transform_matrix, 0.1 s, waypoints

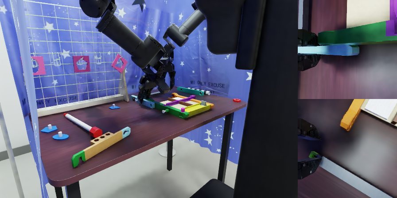R 453 -159 49, 1 -2 -100, 87 49 0, 41. L 398 76 22, 51 -4 -86, 0 100 -4, 16. Camera -332 594 281, 76 -59 -27, -61 -79 -1
right matrix: -0.493 0.870 0.008 0.453 0.870 0.493 -0.016 -0.159 -0.017 -0.001 -1.000 0.049; gripper: 0.041
left matrix: -0.862 0.000 0.507 0.398 -0.021 0.999 -0.036 0.076 -0.507 -0.042 -0.861 0.022; gripper: 0.016

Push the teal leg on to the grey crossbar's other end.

right matrix: -0.967 0.255 -0.002 0.405 0.255 0.967 -0.014 -0.287 -0.002 -0.014 -1.000 0.049; gripper: 0.042
left matrix: -0.863 -0.004 0.505 0.398 -0.018 1.000 -0.023 0.076 -0.504 -0.029 -0.863 0.022; gripper: 0.000
